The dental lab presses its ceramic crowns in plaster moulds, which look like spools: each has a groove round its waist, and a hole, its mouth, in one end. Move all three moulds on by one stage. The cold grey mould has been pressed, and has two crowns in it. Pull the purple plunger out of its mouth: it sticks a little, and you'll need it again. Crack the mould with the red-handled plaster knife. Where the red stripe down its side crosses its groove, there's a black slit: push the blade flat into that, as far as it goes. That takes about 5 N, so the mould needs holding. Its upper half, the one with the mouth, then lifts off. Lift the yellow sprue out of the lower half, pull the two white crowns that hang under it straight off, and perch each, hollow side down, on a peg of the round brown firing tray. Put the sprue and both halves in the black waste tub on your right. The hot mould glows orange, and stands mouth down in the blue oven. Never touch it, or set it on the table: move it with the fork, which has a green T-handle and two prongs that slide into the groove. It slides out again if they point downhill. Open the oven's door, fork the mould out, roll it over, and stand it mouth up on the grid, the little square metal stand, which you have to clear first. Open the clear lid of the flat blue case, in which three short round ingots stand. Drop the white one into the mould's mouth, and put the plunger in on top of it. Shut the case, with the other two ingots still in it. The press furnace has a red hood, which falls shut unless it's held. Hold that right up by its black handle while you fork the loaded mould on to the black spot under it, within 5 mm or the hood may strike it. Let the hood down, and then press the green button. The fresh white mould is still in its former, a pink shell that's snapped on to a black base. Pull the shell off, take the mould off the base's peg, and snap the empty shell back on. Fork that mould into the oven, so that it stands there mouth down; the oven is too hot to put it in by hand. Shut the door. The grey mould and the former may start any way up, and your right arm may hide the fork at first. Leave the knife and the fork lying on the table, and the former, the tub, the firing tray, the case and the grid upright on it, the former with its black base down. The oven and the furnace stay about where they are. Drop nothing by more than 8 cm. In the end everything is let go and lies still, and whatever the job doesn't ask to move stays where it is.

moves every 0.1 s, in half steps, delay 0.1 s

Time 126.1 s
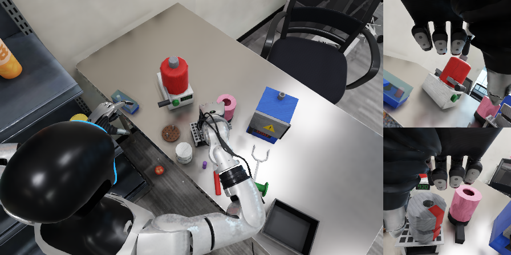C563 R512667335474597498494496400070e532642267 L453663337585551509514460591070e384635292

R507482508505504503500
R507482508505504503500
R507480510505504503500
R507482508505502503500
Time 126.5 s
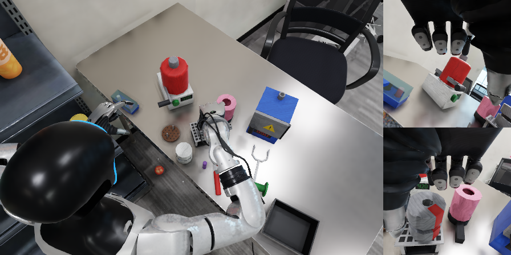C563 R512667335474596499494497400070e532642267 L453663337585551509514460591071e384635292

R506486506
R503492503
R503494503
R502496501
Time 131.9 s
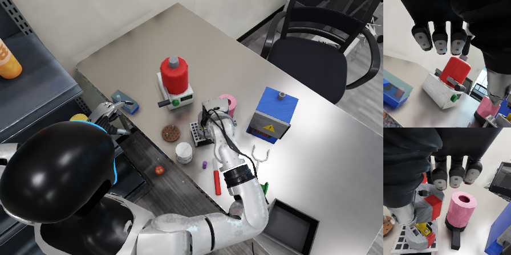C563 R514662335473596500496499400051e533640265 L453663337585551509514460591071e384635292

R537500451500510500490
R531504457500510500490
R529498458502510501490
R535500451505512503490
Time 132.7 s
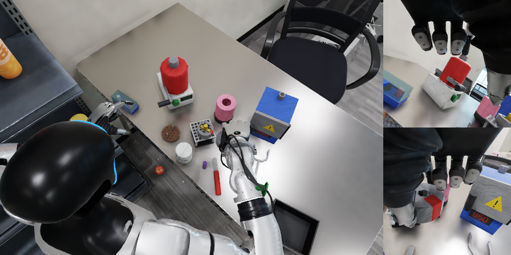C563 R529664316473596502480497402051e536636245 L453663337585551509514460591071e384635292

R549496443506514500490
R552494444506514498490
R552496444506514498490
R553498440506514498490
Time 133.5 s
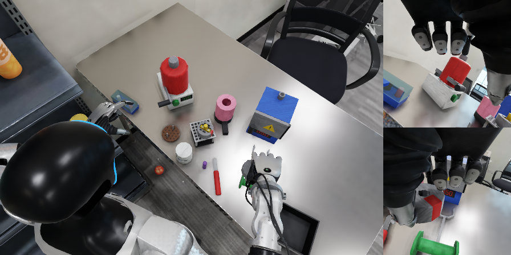C563 R546665295474596510463500407051e528634224 L453663337585551509514460591071e384635292

R555510429500516500490
R557510428499518498490
R557512426500518500490
R556512424498518499490
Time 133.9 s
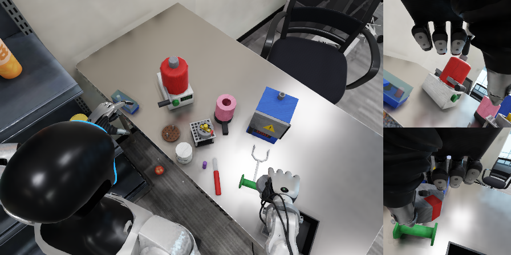C563 R555666284476596515455502411051e524634219 L453663337585551509514460591071e384635292

R556516422498518501490
R556518422498518501490
R550520426496518501490
R538538440496514501490
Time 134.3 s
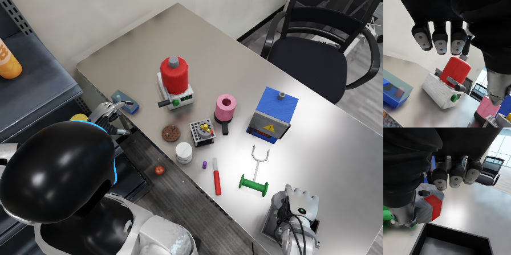C563 R564668274478596517448503415050e522634216 L453663337585551509514460591071e384635292

R526550454496510501490
R513548467495508504490
R503548474493504504490
R500544479495504504490
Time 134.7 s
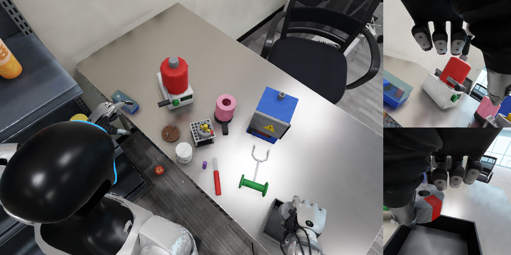C563 R567673270479596518445504417050e522635217 L453663337585551509514460591071e384635292

R499544482495504504490
R498534480495504504490
R499530482495504504490
R499530482494504502490
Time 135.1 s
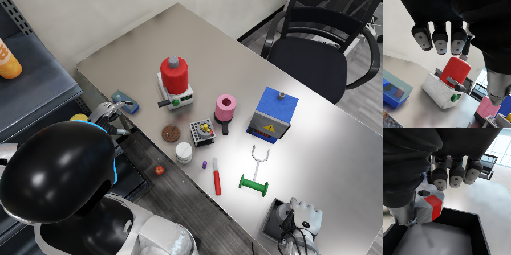C563 R567678270479596518445504417050e522637218 L453663337585551509514460591071e384635292

R499530482494502502490
R498530480495504504490
R499530482495504504490
R497526482
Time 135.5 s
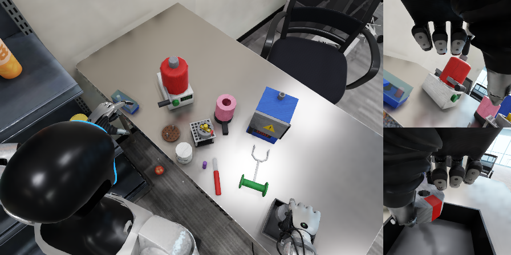C563 R567681270479596518445504417050e522639218 L453663337585551509514460591071e384635292

R497522482495502504490
R498516480495502504490
R497512482
R497510482
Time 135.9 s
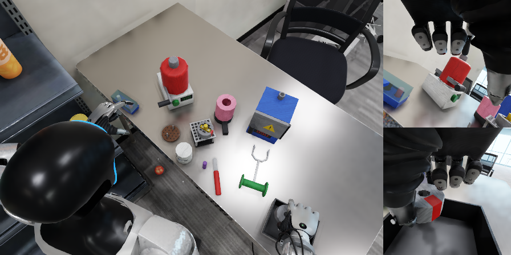C563 R567682270479596518445503417050e522639219 L453663337585551509514460591071e384635292

R497510484
R497510484
R498508486
R497506490
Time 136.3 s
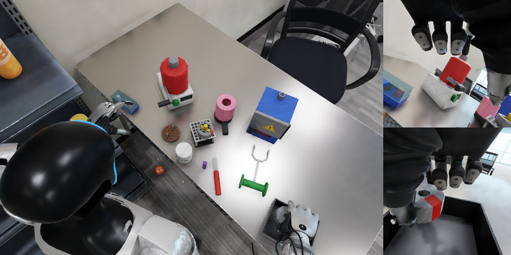C563 R567683268478596517444501417050e522639218 L453663337585551509514460591071e384635292

R499502496
hold
hold
hold
R500500500500502500514
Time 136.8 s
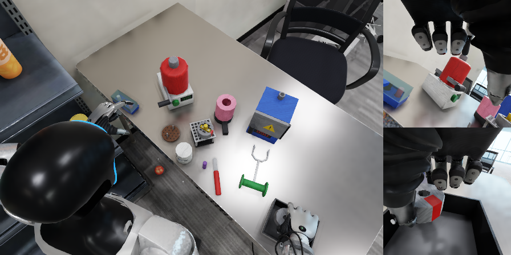C563 R567683268478596516444501417050e522639218 L453663337585551509514460591071e384635292

R500500500500500500512
R500500500500500500507
hold
hold
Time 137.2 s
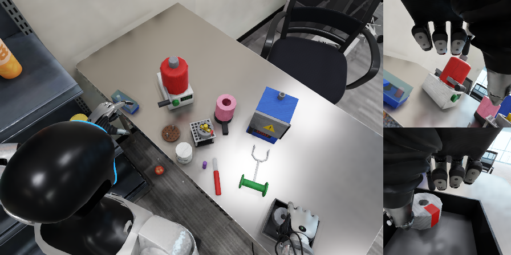C563 R567683268478596516444501417057e522638218 L453663337585551509514460591071e384635292

hold
R500482500
R500462500
R484448522505500503500
R469444549508498506500
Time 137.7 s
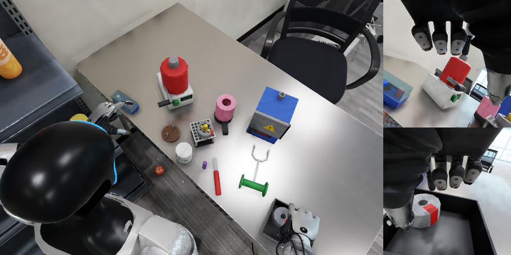C563 R566680267477596515444499417057e522637217 L453663337585551509514460591071e384635292

R470460547508500506500
R465476549508500506496
R458484555509500508500
R450488563509500510500
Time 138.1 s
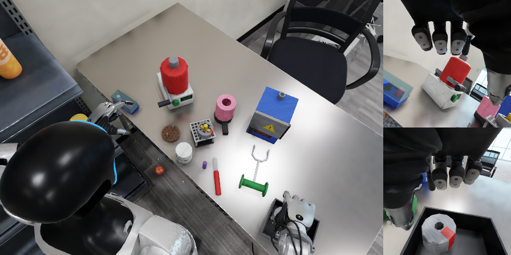C563 R560675276473594519444501417057e521638217 L453663337585551509514460591071e384635292

R447488566508500512500
R445490567509500514500
R445490567509500514500
R445492565506500513492
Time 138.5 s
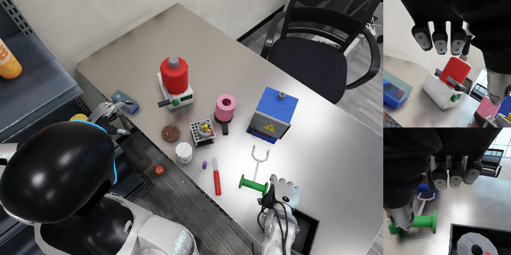C563 R552673288466591524444501417056e522642220 L453663337585551509514460591071e384635292

R445492565506500513492
R444492563506498513500
R446494563507498510500
R444494563507500510500
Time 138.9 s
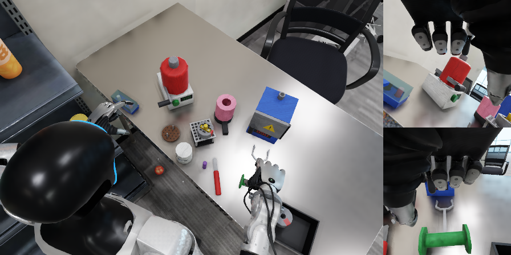C563 R542671299458587527445500416048e524646226 L453663337585551509514460591071e384635292

R446494563505500511500
R446494563505500511492
R446494563505498511492
R446494563507498508500
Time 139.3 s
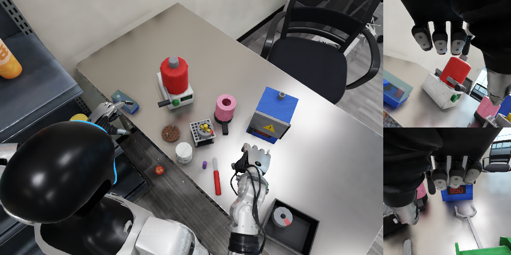C563 R533670310452582531445499417040e526651235 L453663337585551509514460591071e384635292

R444492563507498508500
R444492563507498508500
R444492563507498508500
R446492563507498508492
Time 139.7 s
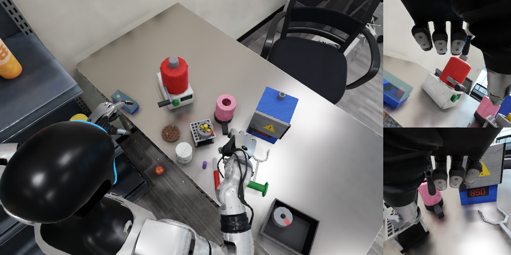C563 R524668322446577534446499416040e526655246 L453663337585551509514460591071e384635292

R452494561505500509492
R456494553504500507500
R467494542503500503500
R473496535505500503500
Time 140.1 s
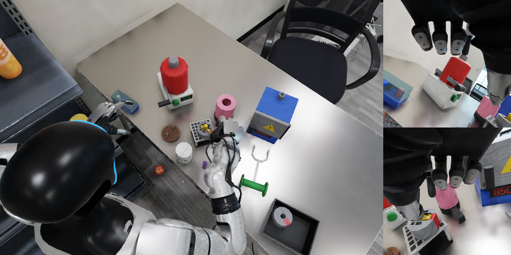C563 R517668330441573535446497416033e524657256 L453663337585551509514460591071e384635292

R476494532506500500500
R478494530506498500500e496498526
R481490527508498498500e499496523
R482492522506498500500
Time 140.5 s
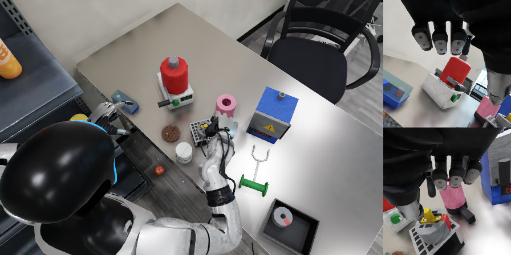C563 R514669334440571536446497416033e522658260 L453663337585551509514460591071e384635292

R481490520506498500500
R482488518506498500500
R488492514506496498500
R491498511506498498500
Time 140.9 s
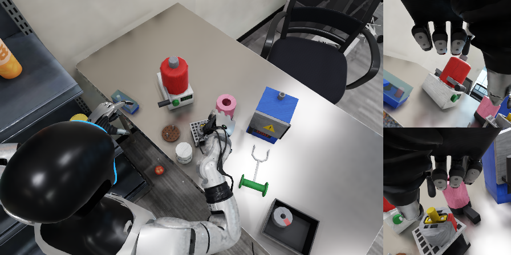C563 R513669336439570537445496416033e522658261 L453663337585551509514460591071e384635292

R490498509506496498500
R490496507
R490492507503496497500
R490488509505496496500
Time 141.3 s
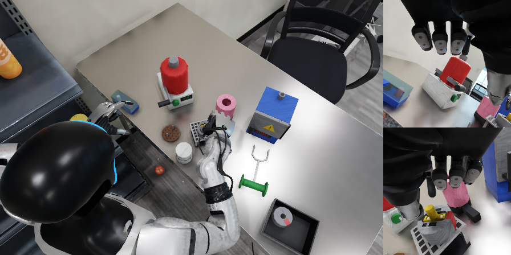C563 R513671336439570537446496416033e522658261 L453663337585551509514460591071e384635292

R490488507
R492486509506498498500
R494488508
R495490506
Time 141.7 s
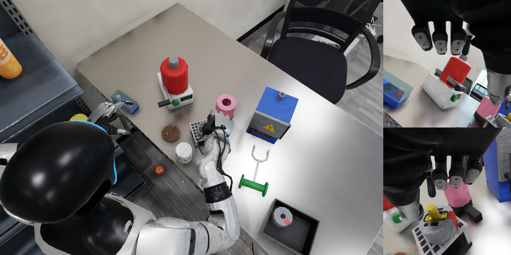C563 R512670337439570537446497416033e521658262 L453663337585551509514460591071e384635292

R497494503
R498496501
hold
hold
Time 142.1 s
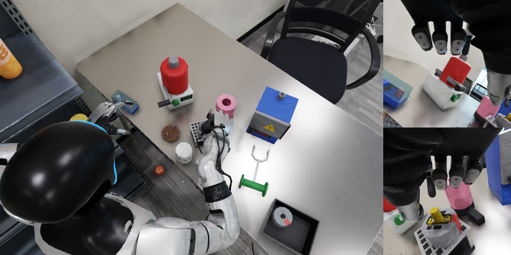C563 R511669337439570537447499415033e521658262 L453663337585551509514460591071e384635292

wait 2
R500508500
R502516499
R502522499
R501520498
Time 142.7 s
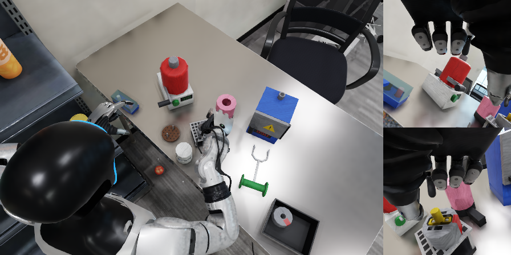C563 R512670337439570539446500416033e521659262 L453663337585551509514460591071e384635292

R499518498
R499522498
R499526496
R499526496
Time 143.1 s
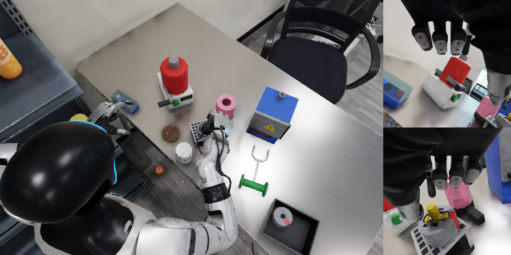C563 R512672337440570539446500416033e520659261 L453663337585551509514460591071e384635292

R499520496
R497514497
R497510497
R497510497
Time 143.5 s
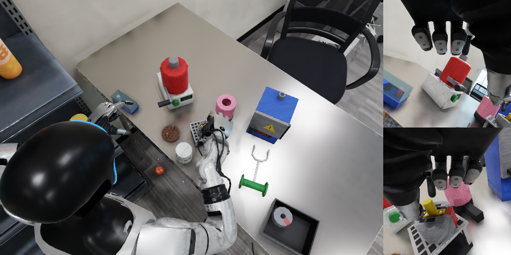C563 R512674337440570539446500416033e520660260 L453663337585551509514460591071e384635292

R499508496
R499508496
R499506496
R499506498
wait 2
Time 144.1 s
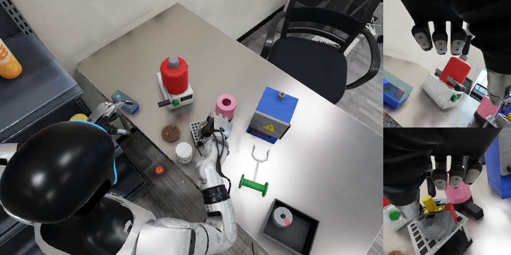C563 R512675337439570538446499416033e520660260 L453663337585551509514460591071e384635292

hold
R500500500500500500468
R500498500500500500468
R500500500500500500491
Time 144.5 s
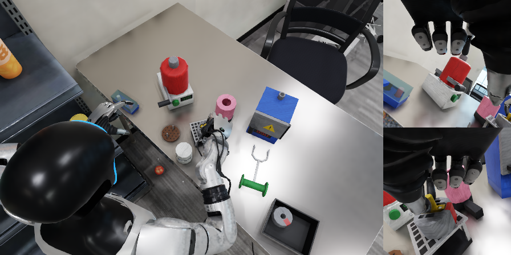C563 R512675337439570538446499416011e520660260 L453663337585551509514460591071e384635293

R500500500500500500491
R500498500500500500491
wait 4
R500474500 L520502504489506497491
R500448500 L542502508480510496491
R486426502501496498491 L555504515472512496481
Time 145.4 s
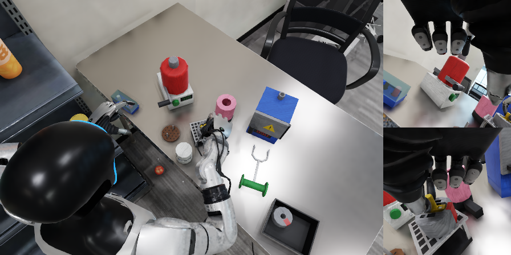C563 R511672337438570536447497415011e521659262 L457662338587549504516463592065e386637294

R473420502503492497491 L554510513468512499486
R467428502503490497491 L548512513468510499494
R452446500502484499491 L547512511468510499487
R442462501502480499491 L545512511470510499487
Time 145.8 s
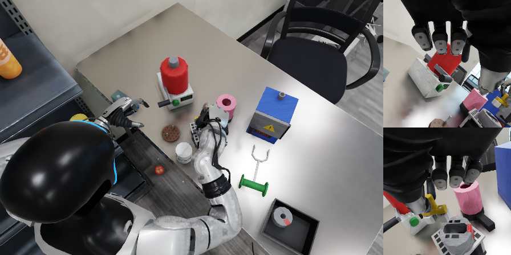C563 R505659337436570532453498412011e523655267 L467662340588547489523479595043e391643299

R437472500500480500491 L543510510473510500494
R448478501499482498491 L532510509479506500500
R459490502501486498491 L531508507481506500492
R468500504502490499491 L533506505483506499492
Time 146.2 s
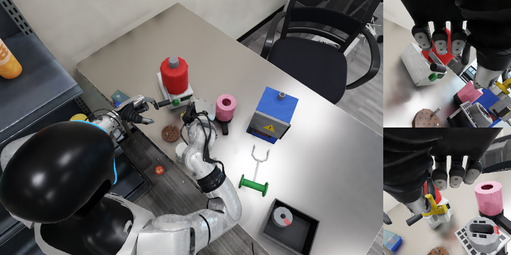C563 R495656337433570524464497407011e522653272 L474664341587544479528491596032e397647303

R470502505502492499491 L531502505485506498500
R476498505504492499491 L526502503487504500500
R483498505506494498491 L521500502489502499500
R485498507504496499491 L520500502491502499500
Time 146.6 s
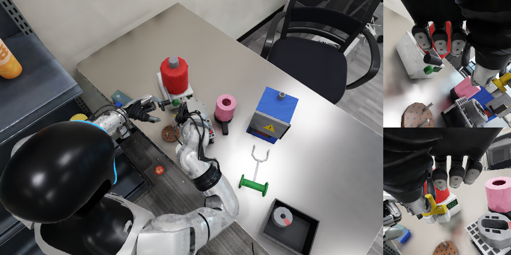C563 R491657337431569520469497405011e521654273 L479664341587542473531498595028e401648306

R489500505 L513500502493502498500
R495498506 L515498500
R504498505 L515496495
R504496505 L519494494
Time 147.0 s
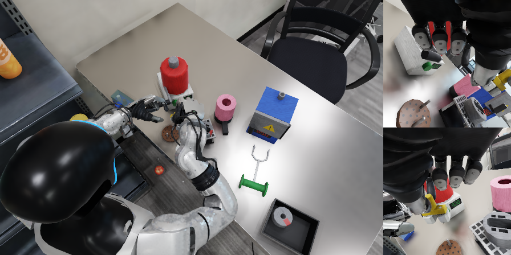C563 R489657337431569519471497404011e520654274 L481665341587541471531500595028e402649307

R504496505 L512494498
R504496505 L510494497
R504496505 L504494499
R501496504 L504494499
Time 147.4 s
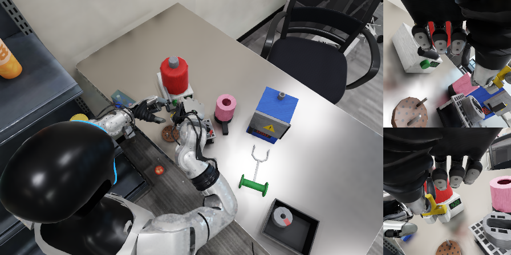C563 R489657337431570520470497405011e520654274 L482665341587541472531501595028e404649307

R501496502 L506494498
L506492498
L504494499
L502496499
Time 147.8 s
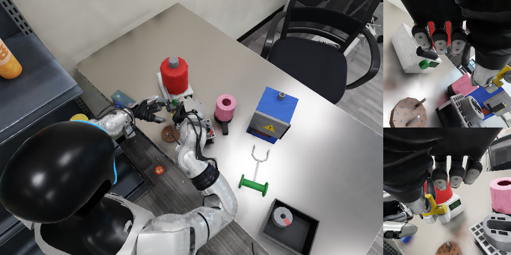C563 R490657337431570520470498405011e520654274 L482664341587541471531501595028e404649307

hold
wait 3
L510496497502500501500
L519496494
L515498495
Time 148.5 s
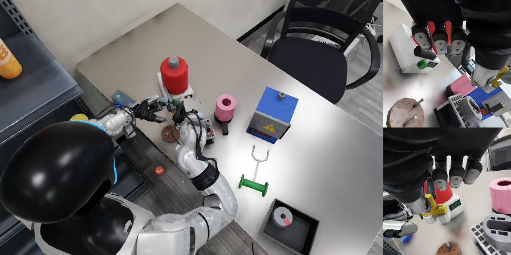C563 R490657337431570520470498405011e520654274 L484663341587540471532500595028e405649308

L513506496
L511504496
L515504495
L512504498
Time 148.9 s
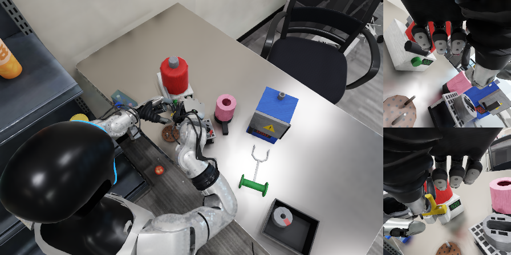C563 R490657337431570520470498405011e520654274 L487663339587540471532500595028e408650309

L514504498
L512504498
L509506501
L503506503
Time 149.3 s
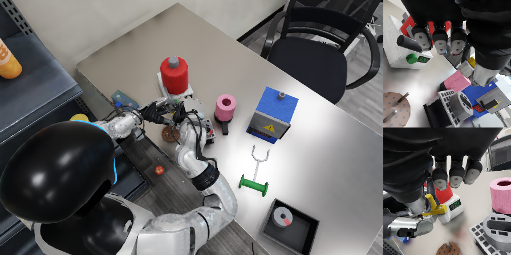C563 R490656337431570520470498405011e520654274 L489663338587540471532500595028e410650309

L499506504
L497504505
L499504504
L499504504
L499502502
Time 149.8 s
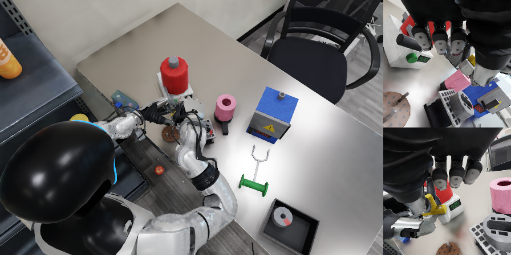C563 R490656337431570520470498405011e520654274 L490663339587541471532500595028e410651309

hold
L498500501500498500473
L500500500500498500473
L500500500500498500489
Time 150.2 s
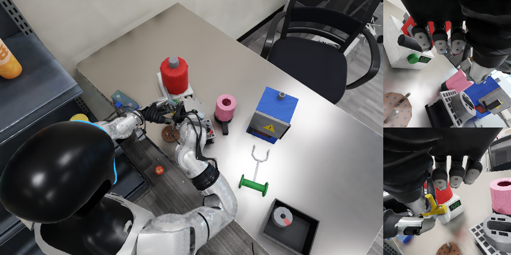C563 R490656337431570521470498405011e520654274 L489664339587541472531500595014e410651309

L500500500500500500489
L500500500500500500489
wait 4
R500496500 L500506500
R500492500 L500512500
R500490500 L500514500
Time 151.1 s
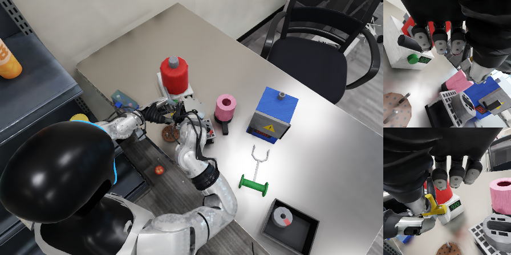C563 R490656337431570520470498405011e520653274 L490663339587541472531499595014e410651309

R498488501 L498520501
R498482501 L496526501
R496482501 L494530502495498506490
R494486502 L494530500494498506490
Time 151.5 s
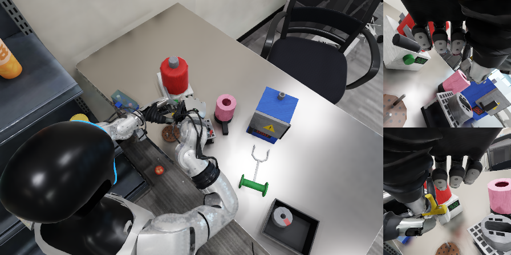C563 R490654337431570520470497405011e520653275 L490665339587541472531498595014e410651309

R498494501 L496516499
L499506498
L499506498
L499506498
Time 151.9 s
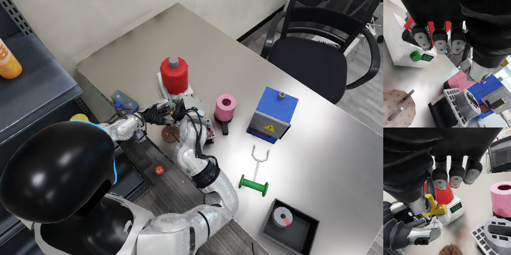C563 R490654337431570520470498405011e520652275 L489666339587541472531500595014e410652309

hold
hold
hold
L487500504
L471500509
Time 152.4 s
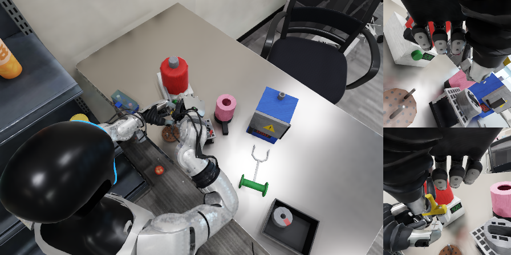C563 R490654337431570520470498405011e520652275 L489667339587542472531501595014e409652308

L472512517502490499490
L482520522501480496490
L499536523501470496490
L505546530501464498490
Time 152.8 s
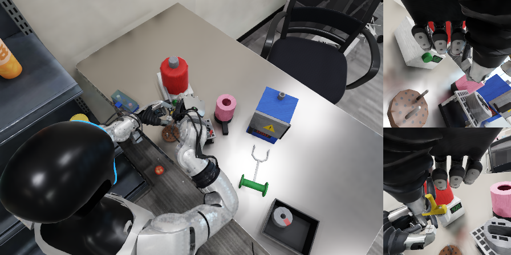C563 R490654338431570520470498405011e520652275 L485671342589540480522501598014e409654306

L507550523502470501490
L501550516501478504490
L499542511501486504490
L502528506501492502490
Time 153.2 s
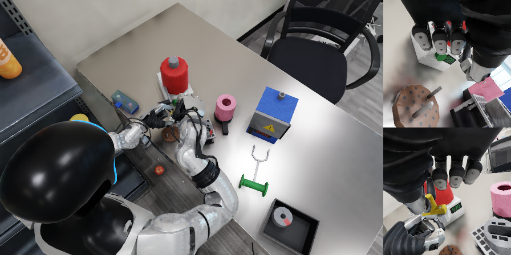C563 R490654338431570520470498405011e520652275 L486679345591540494507501600014e413659304

L501522502
L498528501
L496532499
L496534499
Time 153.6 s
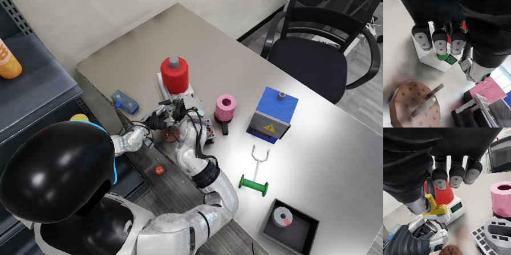C563 R490654337431570520470498405011e520652275 L488679345593537496506496600014e414660303

L493538498494500506490
L491544499492500509490
L491540497494500508490
L503510495
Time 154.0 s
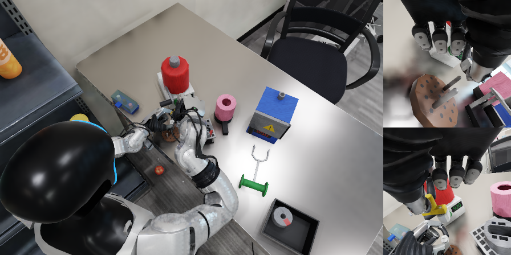C563 R490654337431570520470498405011e520652275 L486686346591541496505500600014e414661303

L503504495
L503502495
L503502495
L501502496
